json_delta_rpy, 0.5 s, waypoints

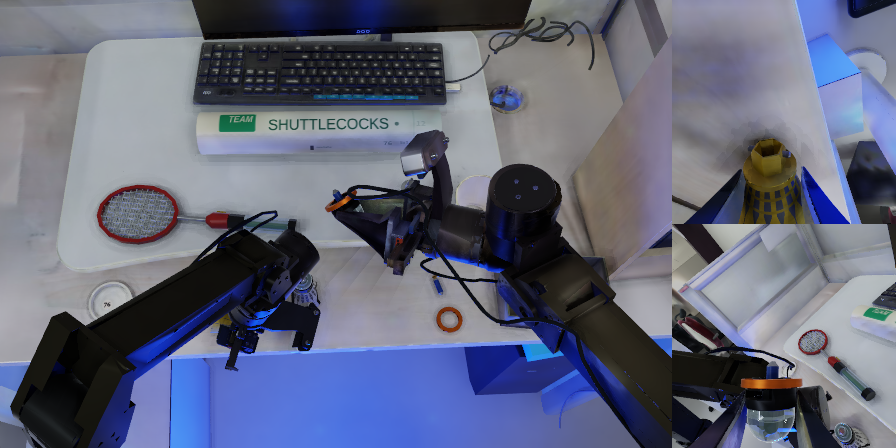R 312 -25 317, 37 91 -18, 73 -41 -55, 32. L 284 143 23, 8 28 -96, -96 29 0, 39. Camera 14 5 909, 43 -2 -90, -5 -100 -1

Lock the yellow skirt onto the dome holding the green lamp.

{"right": {"position": {"x": 2.1, "y": -1.6, "z": -2.0}, "rotation": {"roll": 0.0, "pitch": 0.0, "yaw": -1.1}, "grip": 0.00}, "left": {"position": {"x": -0.8, "y": 0.1, "z": 5.3}, "grip": 0.00}}
